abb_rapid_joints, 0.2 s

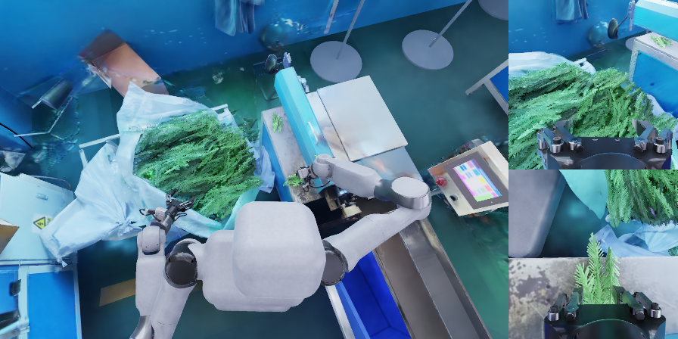R joints -144 -33 76 103 18 -14 -37, 410 -230 636, 9 20 -98, 94 32 15, 40. L joints 120 -70 -70 -136 -27 30 29, 295 328 766, 78 -21 -60, -26 -96 -1, 88. Camera 26 12 1898, 33 0 -95, 2 -100 1
T_ROB_R: MoveAbsJ [-144.0,-33.3,75.6,102.6,17.8,-13.7,-37.4], vmax, fine, tool0;
T_ROB_R: g_MoveTo 40.0;
T_ROB_L: MoveAbsJ [120.1,-69.7,-69.6,-136.3,-26.6,30.2,29.1], vmax, fine, tool0;
T_ROB_L: g_MoveTo 87.8;

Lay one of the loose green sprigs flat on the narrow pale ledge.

T_ROB_R: MoveAbsJ [-144.4,-33.5,75.5,102.2,17.8,-13.5,-37.0], vmax, fine, tool0;
T_ROB_R: g_MoveTo 58.7;
